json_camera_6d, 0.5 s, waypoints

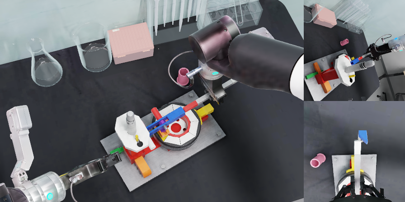R 141 -20 1061, 10 37 92, 51 78 -37, 11. L -84 117 897, 65 -26 71, 65 -28 -71, 19. Camera 1089, 0 -44 -90
{"right": {"position": [0.141, -0.020, 1.061], "rotation": [0.857, -0.505, 0.106, 0.505, 0.780, -0.369], "gripper": 0.011}, "left": {"position": [-0.084, 0.117, 0.897], "rotation": [-0.384, -0.923, 0.010, 0.652, -0.279, -0.706], "gripper": 0.019}}

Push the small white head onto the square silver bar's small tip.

{"right": {"position": [0.128, -0.013, 1.058], "rotation": [0.857, -0.503, 0.112, 0.506, 0.779, -0.370], "gripper": 0.000}, "left": {"position": [-0.084, 0.117, 0.897], "rotation": [-0.383, -0.923, 0.010, 0.652, -0.279, -0.705], "gripper": 0.018}}
